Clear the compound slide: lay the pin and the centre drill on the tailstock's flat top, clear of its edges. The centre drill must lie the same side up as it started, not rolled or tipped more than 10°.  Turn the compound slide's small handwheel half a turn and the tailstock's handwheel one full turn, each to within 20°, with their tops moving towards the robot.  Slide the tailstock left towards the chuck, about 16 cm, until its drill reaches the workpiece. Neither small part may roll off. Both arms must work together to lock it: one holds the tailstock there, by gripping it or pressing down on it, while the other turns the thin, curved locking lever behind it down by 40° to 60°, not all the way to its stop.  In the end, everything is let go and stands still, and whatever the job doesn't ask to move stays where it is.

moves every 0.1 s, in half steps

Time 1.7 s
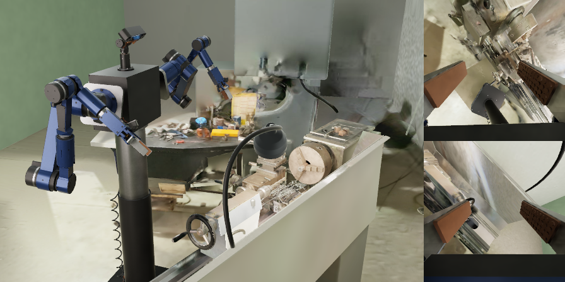C520 R448624563574563476501462407075 L520641801551584483521469408075

L516490518501496501500
L534478531503494503500
L560460545507492505500
L581446550510488505500
L592440532511488503500
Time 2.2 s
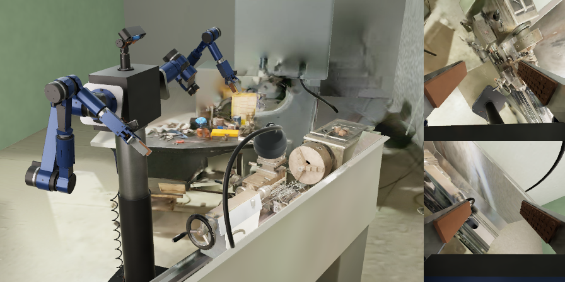C520 R448624563574563476501462407075 L534632811549587492532474409075

L594440514510490505500
L597444487510492505500
L599448469510490505500
L594460443508492506500
L591468425507494505500
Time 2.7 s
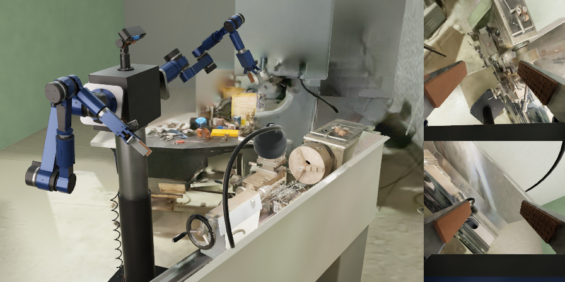C520 R448624563574563476501462407075 L559619805546589504543482411075

L582484411507494505500
L572496401507494505500
L561512392505494506500
L551522387504494504500
L540532387504496504500
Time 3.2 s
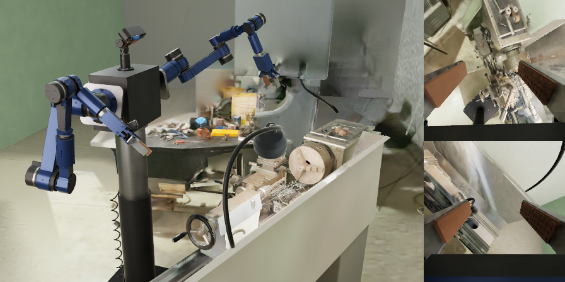C520 R448624563574563476501462407075 L576620779542590512550488415075

L533540385504498504500
L520550386504498504485
L513556387503496506485
L503562391503496506488
L496566392503498506500
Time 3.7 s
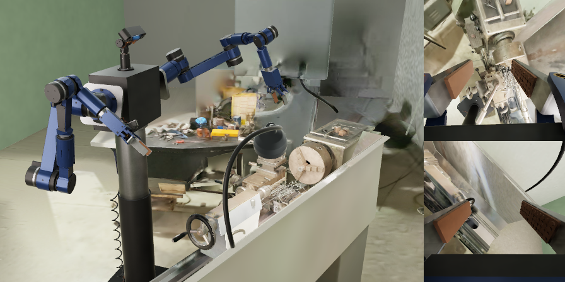C520 R448624563574563476501462407075 L581634751538591517555492417059

L489572396503498506500
L482574400
L474578404501498504500
L470580408501496507500
L463582412501498507500
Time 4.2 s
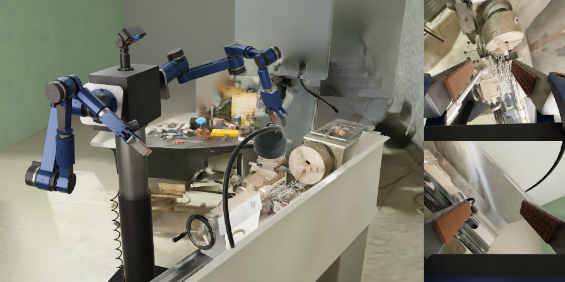C520 R448624563574563476501462407075 L575654727533592520559496419059

L455584416501498504500
L451588423501498504500
L448590426500498506500
L446592435500498506500
L444596442500498506500
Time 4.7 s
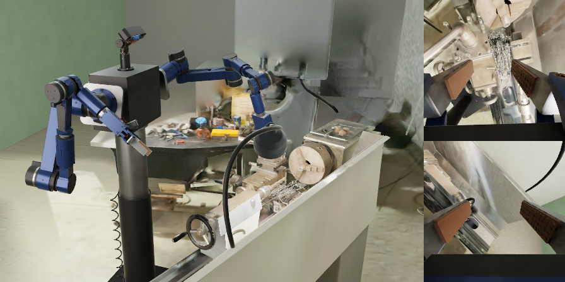C520 R448624563574563476501462407075 L563677709529593521561499421059

L462590464
L478582485
L496560501
L504544510
L505522506
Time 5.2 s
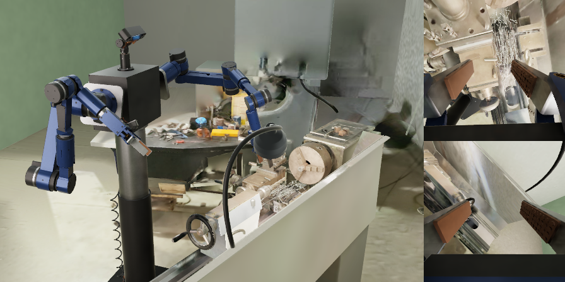C520 R448624563574563476501462407075 L559694707528594521561500421059

L501506499
hold
hold
hold
hold
hold
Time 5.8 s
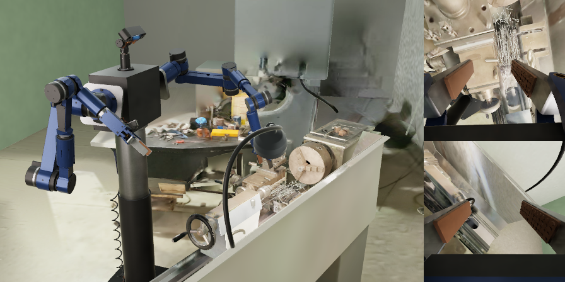C520 R448624563574563476501462407075 L559695708528594522562500421059

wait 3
L503514503503500500495
L505528506504500496495
L504542507505500493495
L505550509507500493500
L507548510506500495500
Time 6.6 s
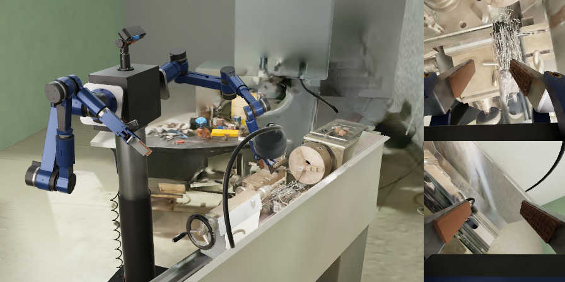C520 R448624563574563476501462407075 L561703708532591525561500421055

L507544510504500496500
L509534510
L508528509
L504520504
L501514501
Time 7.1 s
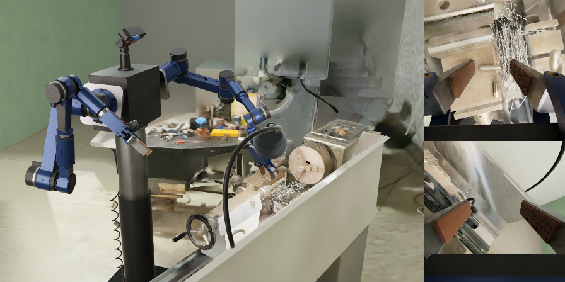C520 R448624563574563476501462407075 L563710710533590527562500422055

L500506500500500500495
L500502500500500500495
L500500500500500500489
L500500500500500500489
L500500500500500500489
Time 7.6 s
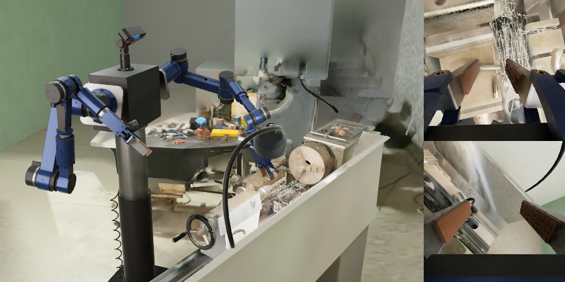C520 R448624563574563476501462407075 L563711710533590527562500422041

L500500500500500500489
L500500500500500500489
L500500500500500500489
L500500500500500500489
L500500500500500500489
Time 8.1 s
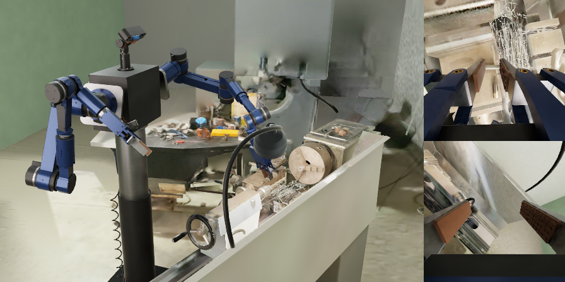C520 R448624563574563476501462407075 L563711710533590527562500422021

L500500500500500500489
L500500500500500500490
L500500500500500500492
L500500500500500500494
L500500500500500500495
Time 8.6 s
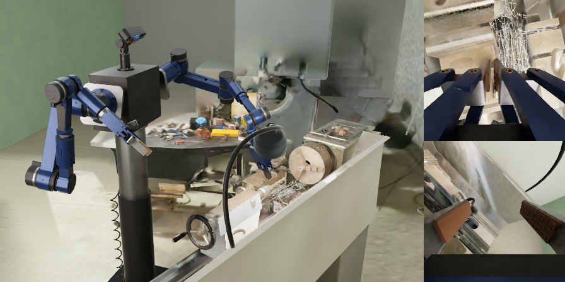C520 R448624563574563476501462407075 L563711710533590527562500422002

L500500500500500500495
hold
hold
hold
L500500500500500500505
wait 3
L500494500500500500490
L500490500
L500486500500500500516
L500484500500500500516
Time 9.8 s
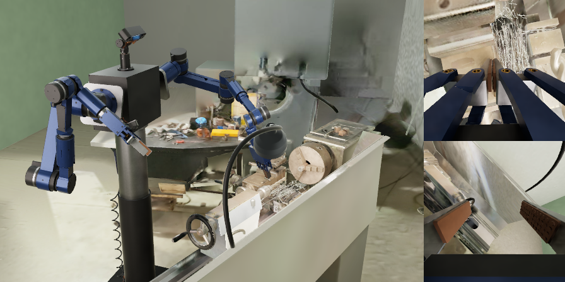C520 R448624563574563476501462407075 L563710710533590527562500421001

L500482500499500499534
L500482500499500499523
L503484500500500500534
L501486499500500500523
L500492500500500500515
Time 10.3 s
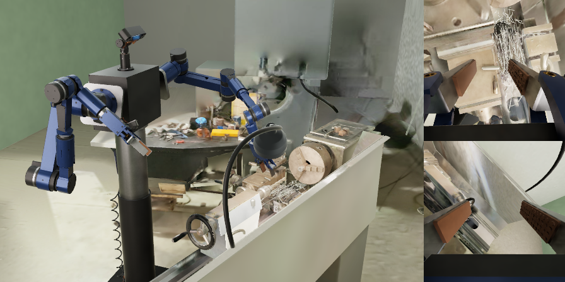C520 R448624563574563476501462407075 L563706710534590526562500421052

hold
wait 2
L499508501
L497516503
L498522504
L500526506
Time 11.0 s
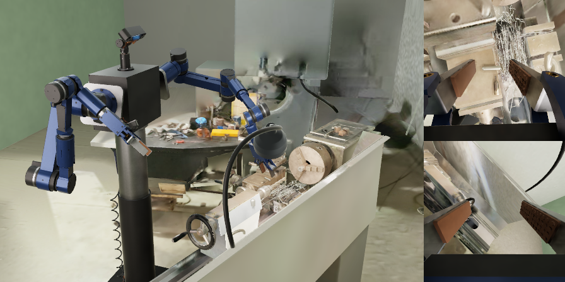C520 R448624563574563476501462407075 L563707711534590526561500421053

L498522504
L497518503
L499514501
L500510500
L500506500500500500495
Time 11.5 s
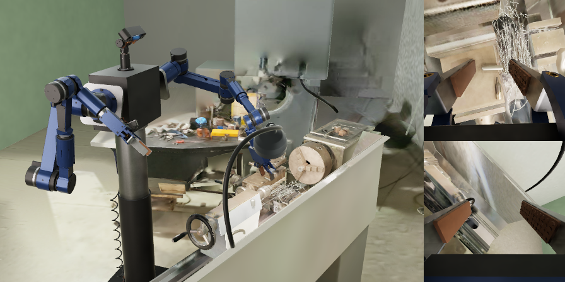C520 R448624563574563476501462407075 L563711711534590526562500421053

L500502500500500500495
L500500500500500500495
L500500500500500500489
L500500500500500500489
L500500500500500500489
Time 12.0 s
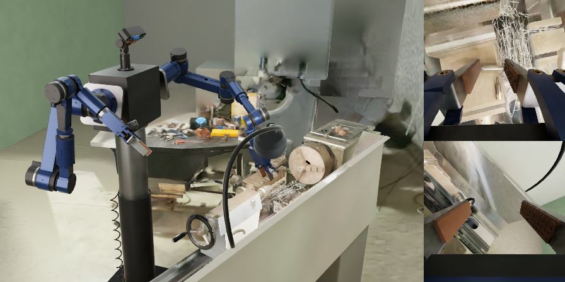C520 R448624563574563476501462407075 L563712711534590526562500421038

L500500500500500500489
L500500500500500500489
L500500500500500500489
L500500500500500500489
L500500500500500500495
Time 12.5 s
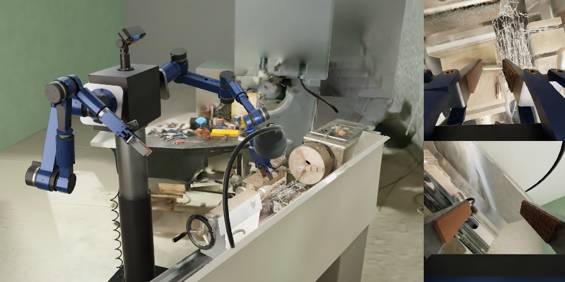C520 R448624563574563476501462407075 L563711711534590526561500421033

L500500500500500500489
L500500500500500500489
L499500501500500500489
L500500500500500500489
L500500500500498500495
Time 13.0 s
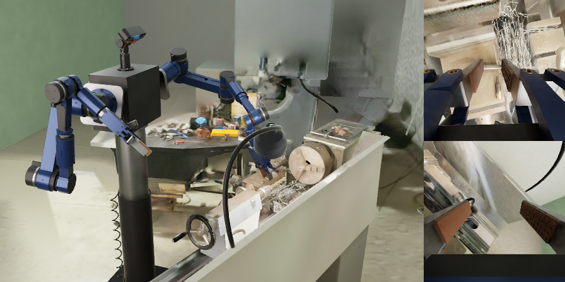C520 R448624563574563476501462407075 L563711711534590526561500421029

L500502500500500500495
L500502500500500500495
L501500501500500500505
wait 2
L500500500500500500520
L500502500499500501520
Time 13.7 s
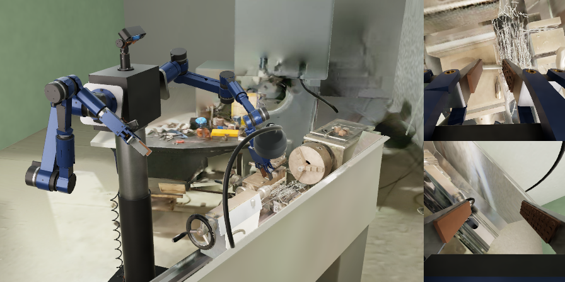C520 R448624563574563476501462407075 L563711711534590526561500421039

L499502501499500501516
hold
hold
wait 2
L500504500
L500508500
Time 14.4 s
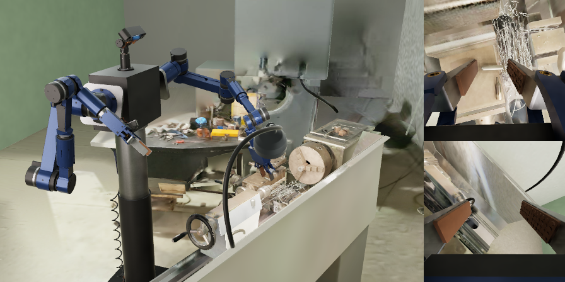C520 R448624563574563476501462407075 L563712711534591526561500421047

L500506500
hold
hold
hold
L500500500500500500495
L500500500500500500495
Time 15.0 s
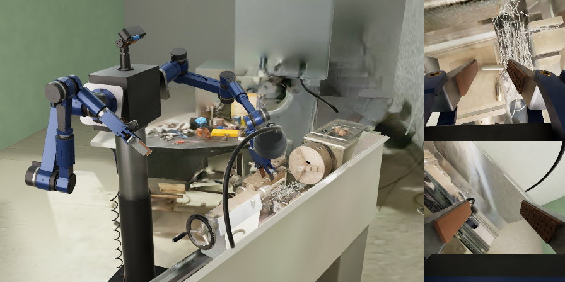C520 R448624563574563476501462407075 L563712712533591526562500421046

L500500500500500500495
L500500500500500500489
L500500500500500500489
L500500500500500500489
L500500500500500500489
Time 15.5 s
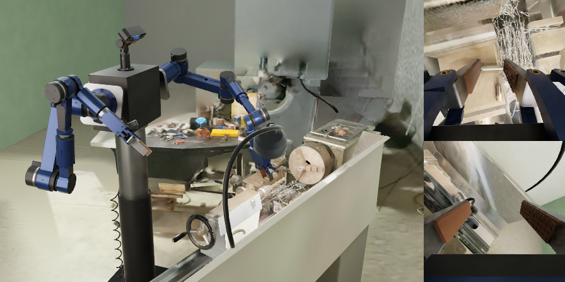C520 R448624563574563476501462407075 L563712712533591526562500421037

L500500500500500500495
L500500500500500500495
L500500500500500500495
L500500500500500500505
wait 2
L493480493
L488458487
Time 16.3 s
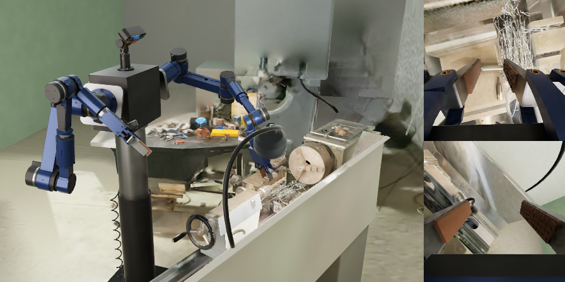C520 R448624563574563476501462407075 L563712712533591526562500421037

L480438475500506500500
L477426464499512499500
L474426437496534498500
L471432412494552497500
L470440405494558497500
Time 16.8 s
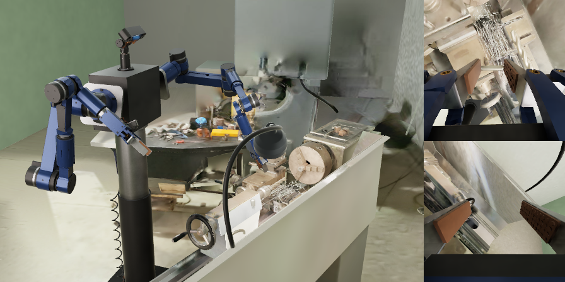C520 R448624563574563476501462407075 L555693695540591513536498407037

L470444403494560497500
L467456402496558498500
L466468404499558499500
L464482405500554497500
L463492406500550497500
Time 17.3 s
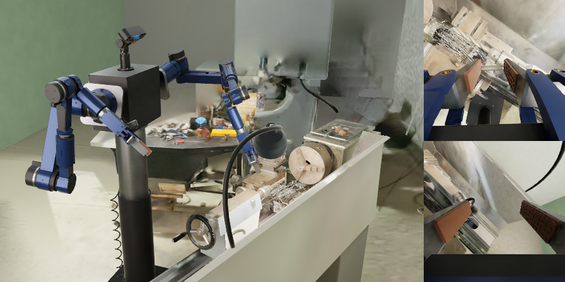C520 R448624563574563476501462407075 L546685670542590489483496402037

L463504409501548499500
L465512415503546500500
L462518418504542499500
L464520419504540499500
L468518429504536499500
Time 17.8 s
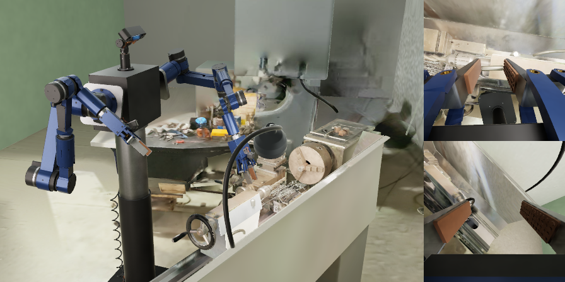C520 R448624563574563476501462407075 L537687647536590475444500417037

L473514444503528500500
L483508470501514501500
L495504491
hold
hold
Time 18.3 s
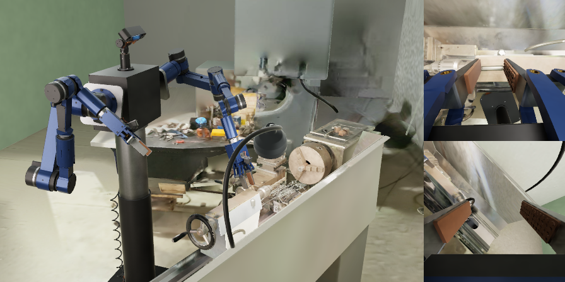C520 R448624563574563476501462407075 L534689641533591473436500423037

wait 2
L500518500
L501538499
L500536500
L500526500
L500514500
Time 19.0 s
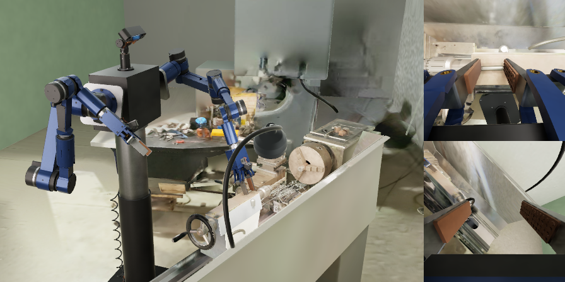C520 R448624563574563476501462407075 L535695641532591473436500423037

L500506500
L500500500500500500514
L500500500500500500514
L500500500500500500511
hold
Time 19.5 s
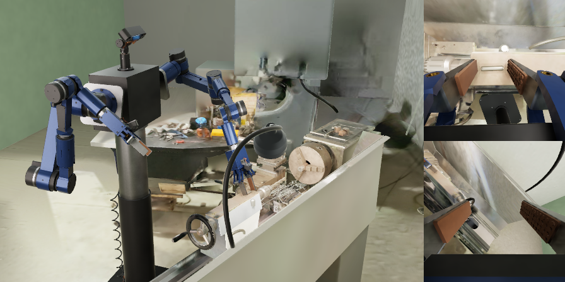C520 R448624563574563476501462407075 L535696641532591473436500423048

hold
hold
L493478504
L488458508
L504448537497476500500
L519448564496454501500
